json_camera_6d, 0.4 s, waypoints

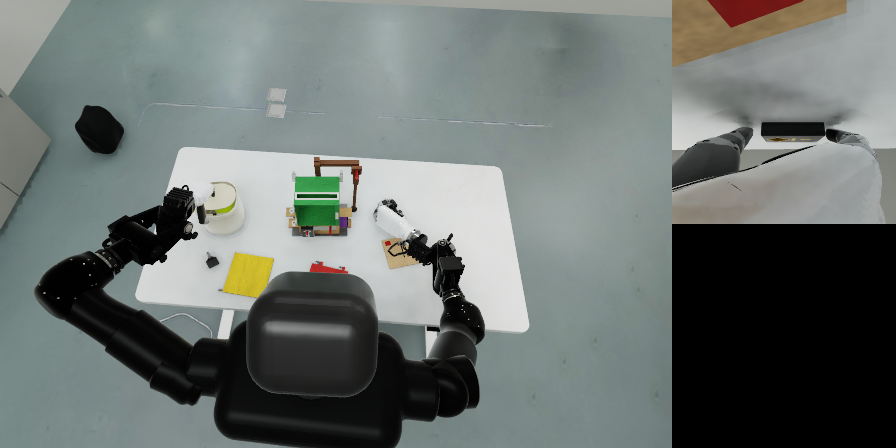R 181 -45 1299, 14 -36 92, -98 -15 9, 65, tips -26 123 205, -30 198 210, -39 127 163, -60 130 156, -82 134 150. L -361 -40 1101, 12 50 86, 4 -87 50, 78, tips 27 98 188, 25 206 194, 37 127 148, 58 132 141, 79 136 135. Camera 1099, -1 -47 -88
{"right": {"position": [0.181, -0.045, 1.299], "rotation": [-0.105, 0.919, 0.380, -0.985, -0.149, 0.087], "gripper": 0.065, "thumb": [-0.026, 0.123, 0.205], "index": [-0.030, 0.198, 0.210], "middle": [-0.039, 0.127, 0.163], "ring": [-0.060, 0.130, 0.156], "little": [-0.082, 0.134, 0.150]}, "left": {"position": [-0.361, -0.040, 1.101], "rotation": [-0.992, 0.029, 0.125, 0.037, -0.867, 0.497], "gripper": 0.078, "thumb": [0.027, 0.098, 0.188], "index": [0.025, 0.206, 0.194], "middle": [0.037, 0.127, 0.148], "ring": [0.058, 0.132, 0.141], "little": [0.079, 0.136, 0.135]}}

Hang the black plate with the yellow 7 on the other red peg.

{"right": {"position": [0.178, -0.047, 1.299], "rotation": [-0.103, 0.919, 0.380, -0.986, -0.145, 0.085], "gripper": 0.036, "thumb": [-0.026, 0.125, 0.204], "index": [-0.031, 0.191, 0.213], "middle": [-0.039, 0.127, 0.163], "ring": [-0.060, 0.130, 0.156], "little": [-0.082, 0.134, 0.150]}, "left": {"position": [-0.361, -0.041, 1.101], "rotation": [-0.992, 0.029, 0.125, 0.037, -0.867, 0.497], "gripper": 0.080, "thumb": [0.027, 0.099, 0.188], "index": [0.026, 0.205, 0.194], "middle": [0.037, 0.127, 0.148], "ring": [0.058, 0.132, 0.141], "little": [0.079, 0.136, 0.135]}}
